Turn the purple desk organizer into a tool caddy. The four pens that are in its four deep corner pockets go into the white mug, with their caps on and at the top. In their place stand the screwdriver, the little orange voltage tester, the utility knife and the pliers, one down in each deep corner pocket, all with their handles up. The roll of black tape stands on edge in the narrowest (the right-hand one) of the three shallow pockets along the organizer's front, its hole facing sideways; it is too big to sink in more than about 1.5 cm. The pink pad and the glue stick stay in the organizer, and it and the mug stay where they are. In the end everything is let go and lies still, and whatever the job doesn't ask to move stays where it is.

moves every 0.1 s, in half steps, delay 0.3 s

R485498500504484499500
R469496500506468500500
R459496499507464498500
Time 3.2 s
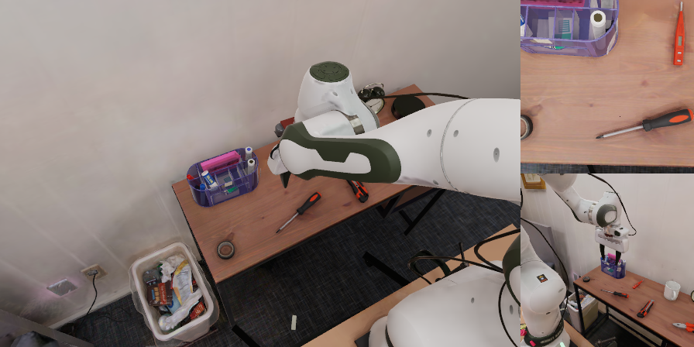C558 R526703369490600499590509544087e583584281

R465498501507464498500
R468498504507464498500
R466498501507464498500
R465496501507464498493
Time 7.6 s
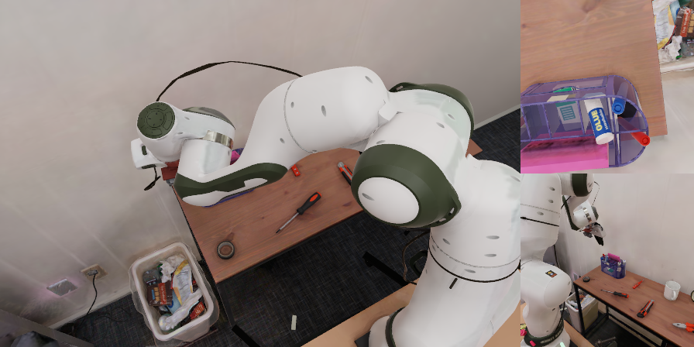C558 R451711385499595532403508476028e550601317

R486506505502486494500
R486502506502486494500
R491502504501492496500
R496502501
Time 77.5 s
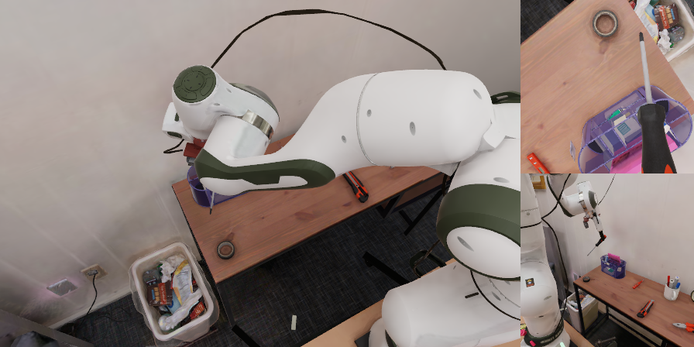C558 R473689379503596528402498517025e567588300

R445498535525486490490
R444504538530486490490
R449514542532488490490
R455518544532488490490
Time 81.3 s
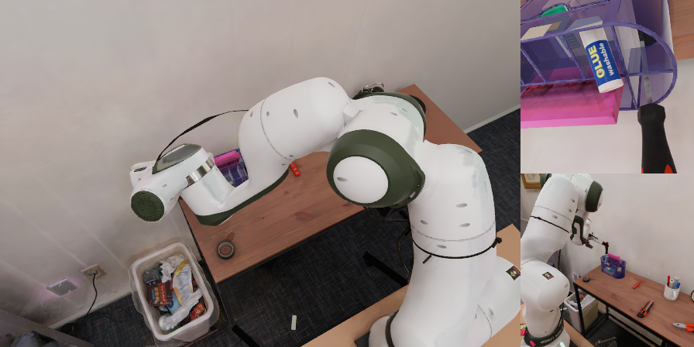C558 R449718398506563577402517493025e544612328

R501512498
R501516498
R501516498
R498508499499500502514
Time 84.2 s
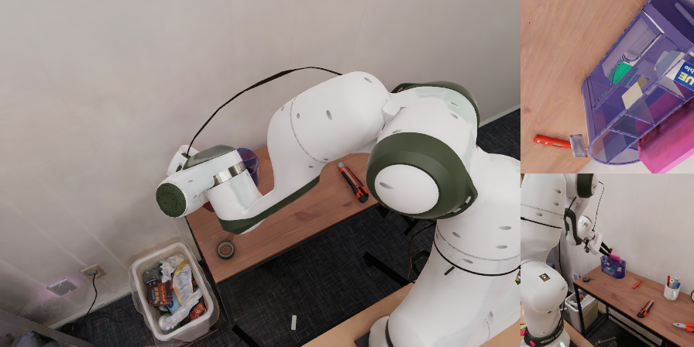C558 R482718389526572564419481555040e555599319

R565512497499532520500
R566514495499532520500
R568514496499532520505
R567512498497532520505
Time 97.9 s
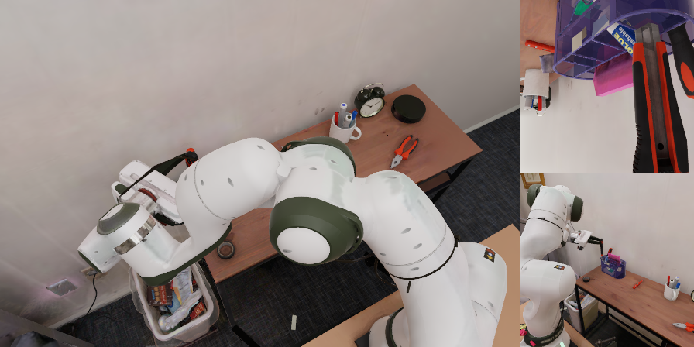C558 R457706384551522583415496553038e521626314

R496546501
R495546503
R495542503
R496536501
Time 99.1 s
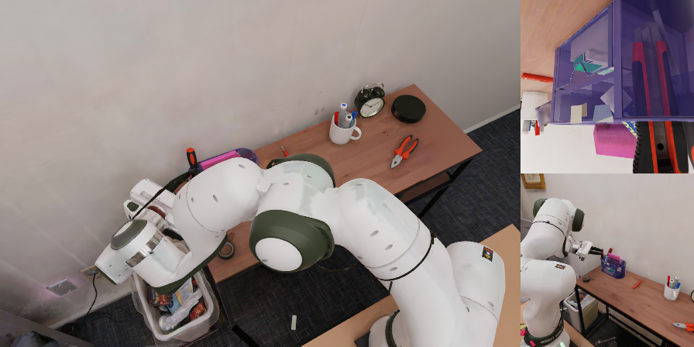C558 R457724384551520584415497552038e516638315

R496536501
R496534501496500505514
R496534501496500505511
R498528499495500503507
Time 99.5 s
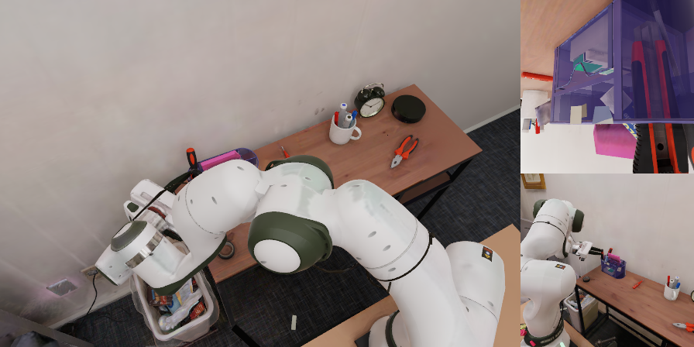C558 R457724384551518584415497552038e515639315

hold
R498496499
hold
hold
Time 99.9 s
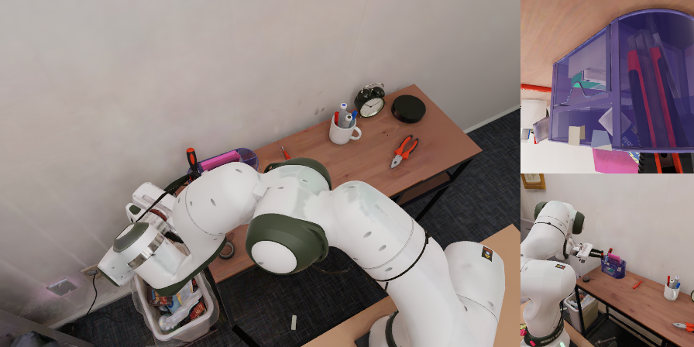C558 R457729384551521584415497552048e514641316

hold
hold
hold
R487488480
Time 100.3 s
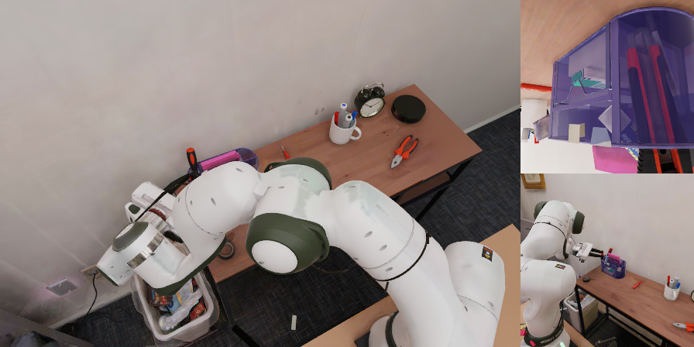C558 R457729384551521584415497552048e514640315

R476474458
R482474445496500514500
R497484451490500528500
R517496467486502536500
R526504472486504536500
R531512469484504535500
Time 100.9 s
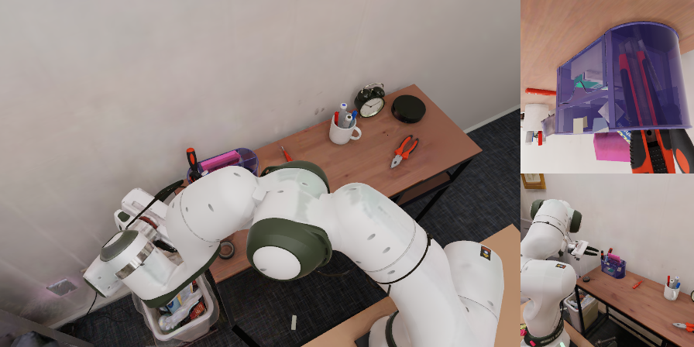C558 R452725375549526583415491552048e515637313

R533516470484504535500
R536512475484506535506
R534514476485508533506
R533516472483508533505
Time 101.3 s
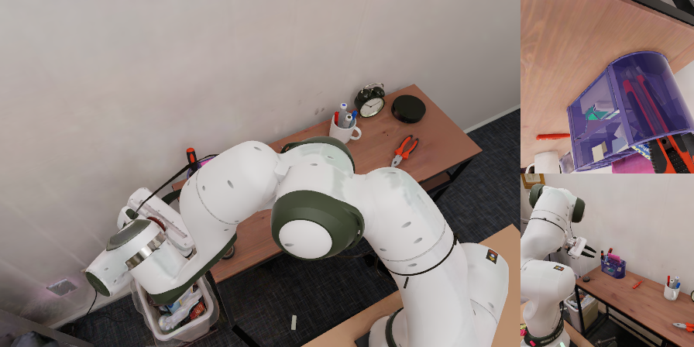C558 R457726369541548578421475557048e524624316

R535514472483510533500
R536512475481510532500
R534514474481510530500
R535516472481512530500
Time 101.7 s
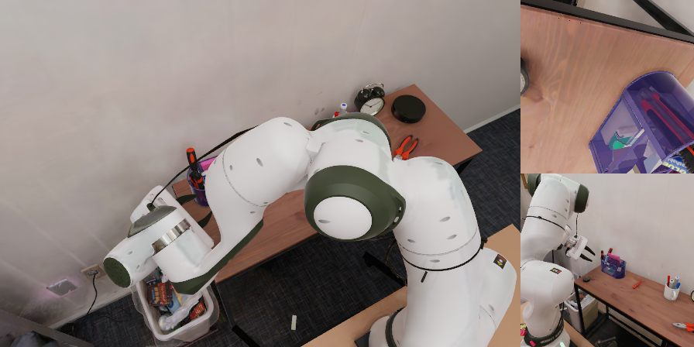C558 R464729363530568567435462566055e536611318

R535516472479514530500
R532516474479516530506
R532514475480516528506
R533518472478514527500
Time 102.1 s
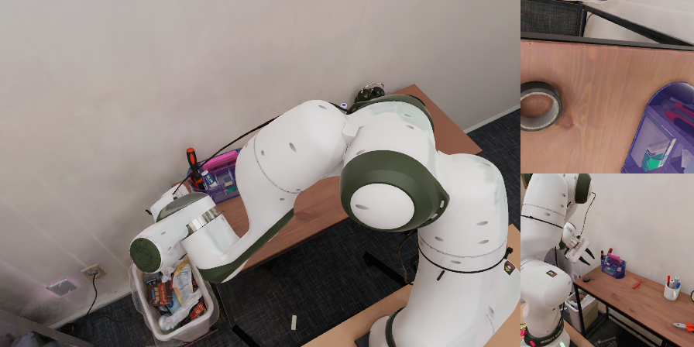C558 R470733357518582554451459577055e546603317

R533518472476516527500
R532518475475516524500
R528520474475516524500
R525524476475518522506
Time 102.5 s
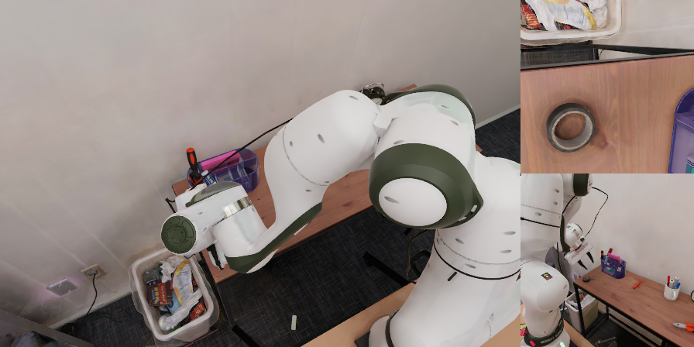C558 R475736353507591541467463587061e553598316

R529524477475518522506
R516514488486510513500
R513512489487508511500
R509514488485512510500
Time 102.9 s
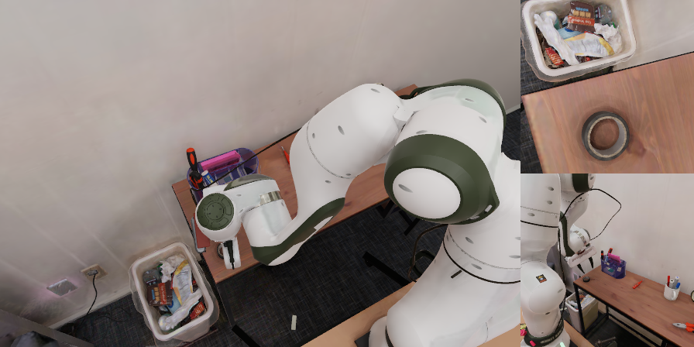C558 R480741348494597523484476596065e559596317

R516520488482512512500
R512514495490506508500
R504508495492504506500
R504508493490506506500
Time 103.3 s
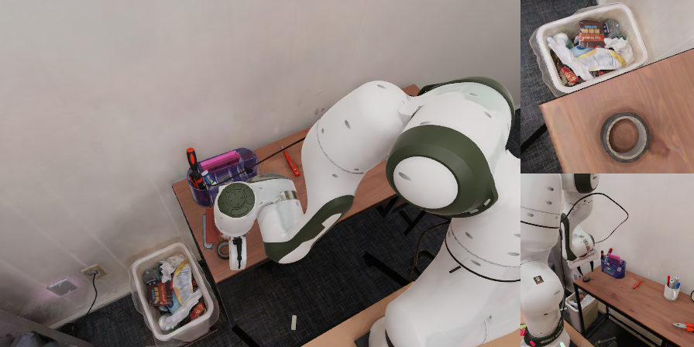C558 R483744345487598513494486599066e561597319

R508514494488506505500
R508514494488506505500
R504512493490506508500
R506510493490506506500
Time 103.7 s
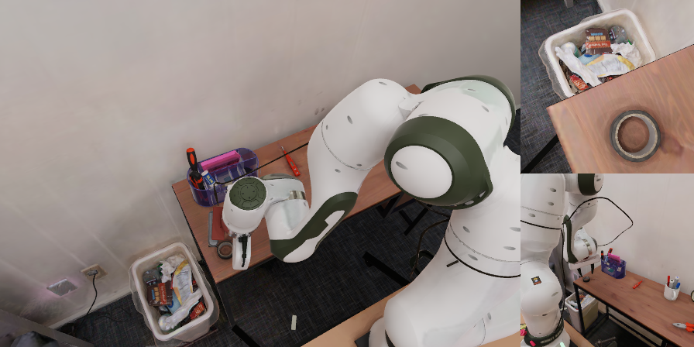C558 R484746344483598507498493600066e563598322

R507506498495504503500
hold
hold
hold
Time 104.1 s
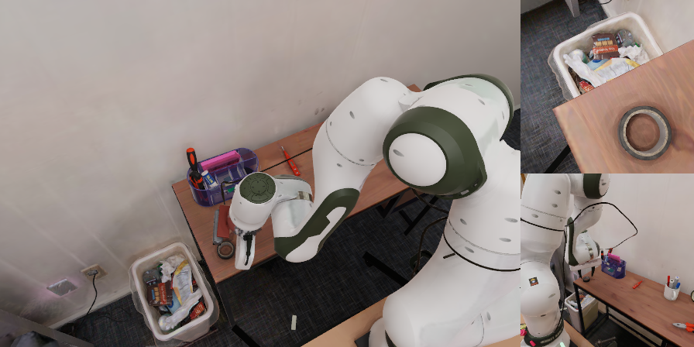C558 R486749343479598500503500600066e564600326

hold
hold
hold
hold
hold
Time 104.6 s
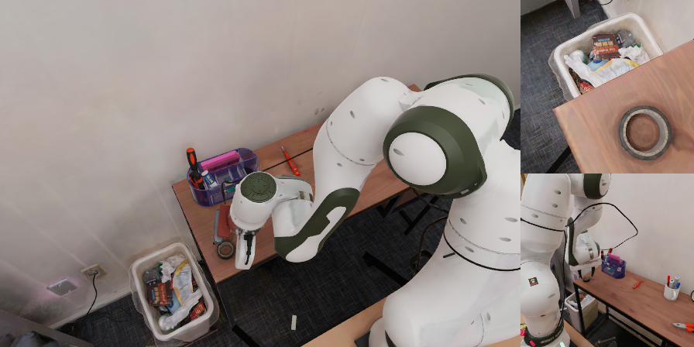C558 R486749343479598501503500600066e564601326

R479512502
R460524502
R465522501
R478524504
R485520508
R477526502
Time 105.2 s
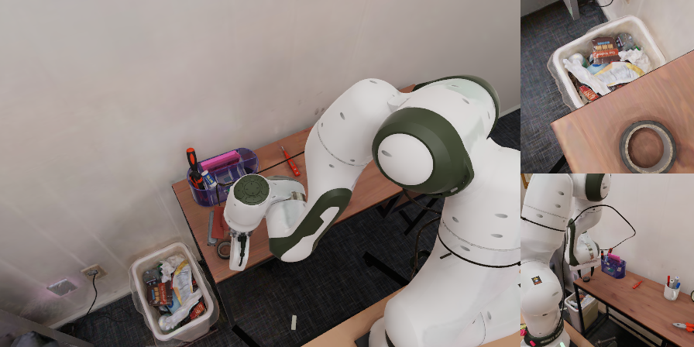C558 R480752343479598500503500600066e560603328

R482524499
R493520502
R496516501
R494516500
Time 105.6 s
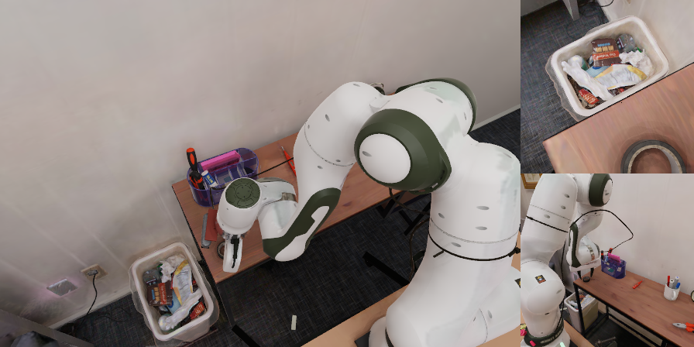C558 R477756343479598501503500600066e556607331

R495510503
R498512501
R498514501
R496514499
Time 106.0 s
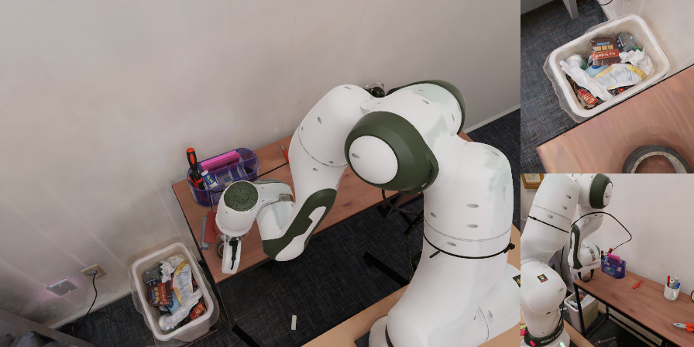C558 R477759343479598501503500600066e554609332

R496508501500500500460
R498502501500500500460
R499502502500500500460
R500502500500500500460
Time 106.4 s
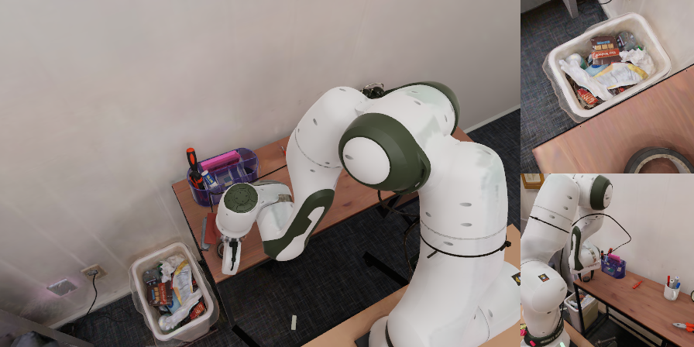C558 R477761343479598501503500600059e553610333

R500502500500500500460
R498502499500500500460
hold
hold
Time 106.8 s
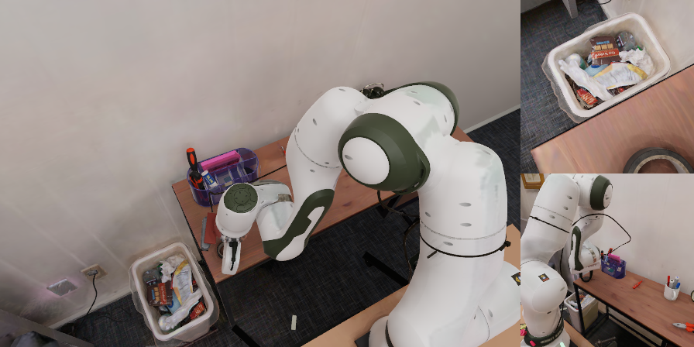C558 R477761344479598501503500600050e553610333

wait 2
R500474500
R500448500498502499490
R504436499485512500490
R507446496475520499490
R505458497468522502490
R501456498470522502490
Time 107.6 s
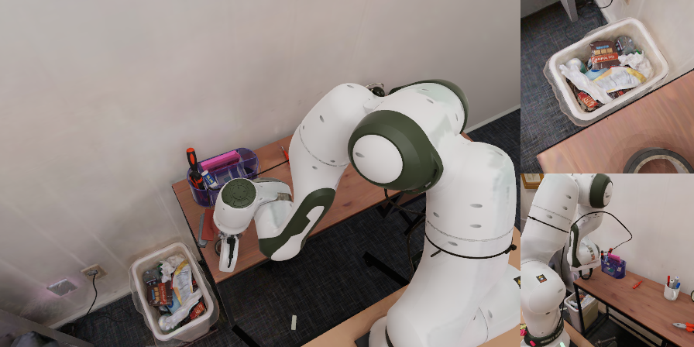C558 R476753344479598499508503600050e558607333

R499454496472522503490
R501454496473522501490
R501454496470522502490
R502454501470522502490
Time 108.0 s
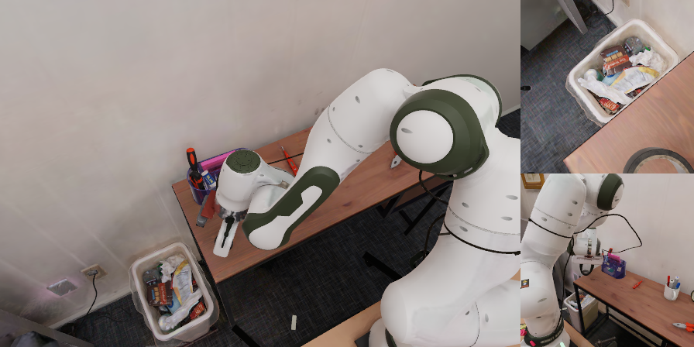C558 R476745344476596483524522595050e570606335

R502454501472524503490
R502454501473522501490
R500454500472522503490
R501454504472524503490e550514514
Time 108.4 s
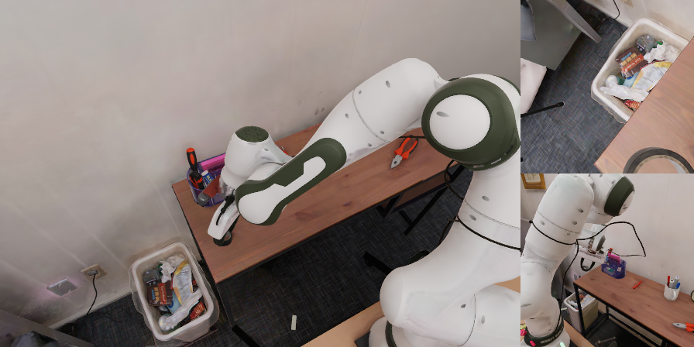C558 R476735344470590467542543580050e581607338

R504456507472524503490
R506456508472522503490
R503456511472522503490
R503458513473524501490
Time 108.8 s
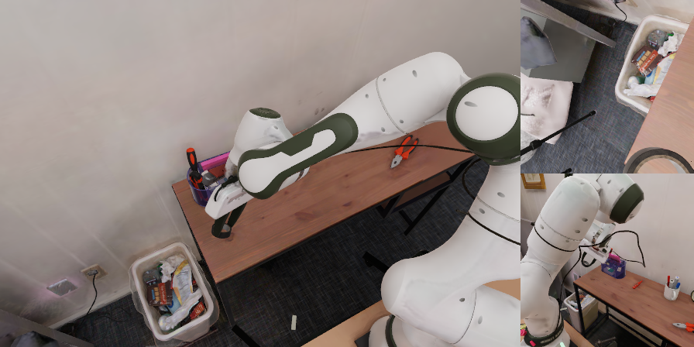C558 R476726345462581456555558560050e590609341

R505462520472524503490
R506466524472522503490
R509472529472522503490
R508478531472524503490
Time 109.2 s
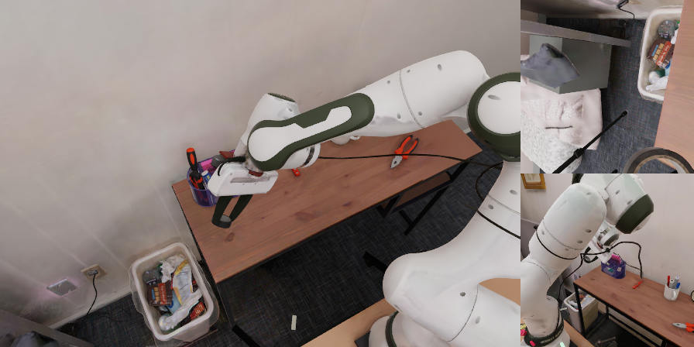C558 R477718349452571448563569535050e599613343

R507488535472524503490
R508494538472522503490e520524512
R506500539472522503490e515526512
R506502537475524501490
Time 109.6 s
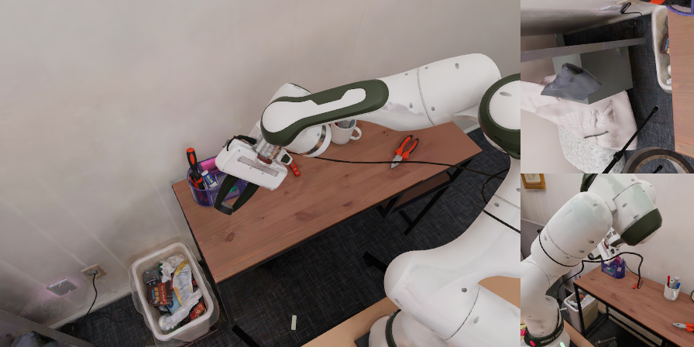C558 R478714356442560445566574511050e605617345

R505506535475524501490
R506506537474524503490
R507504541472524503490
R508504539472524503490
